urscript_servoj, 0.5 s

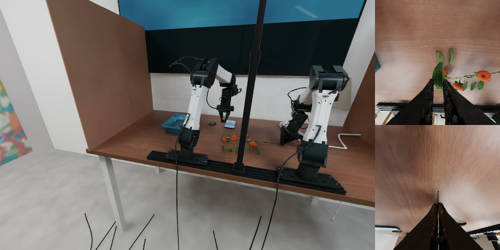R joints -9 109 63 -50 -18 74, 302 -245 21, -4 31 -95, -99 -12 0, 1. L joints -25 110 89 -71 0 -26, 323 100 121, 0 1 -100, 1 -100 -1, 18. Camera -597 77 459, 89 25 -38, 27 -96 0
servoj([-0.1524, 1.9030, 1.1043, -0.8667, -0.3130, 1.2850]) # right
rq_move(253) # right
servoj([-0.4412, 1.9127, 1.5583, -1.2317, -0.0076, -0.4561]) # left
rq_move(205) # left

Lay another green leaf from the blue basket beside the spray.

rq_move(254) # right
servoj([-0.6121, 2.1267, 1.6027, -1.0685, 0.0030, -0.6898]) # left
rq_move(214) # left
